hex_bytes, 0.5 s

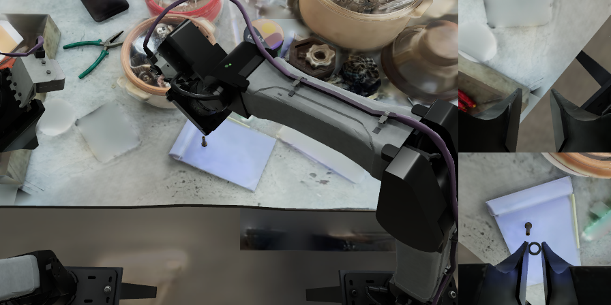R -54 615 310, -35 88 31, 65 0 76, 15. L -344 550 255, 33 93 18, 53 -2 -84, 33. Camera 712, -1 93 37, 100 1 0

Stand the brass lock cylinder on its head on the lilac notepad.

800800801800800800FFF7F38018067F97EF80E9B7
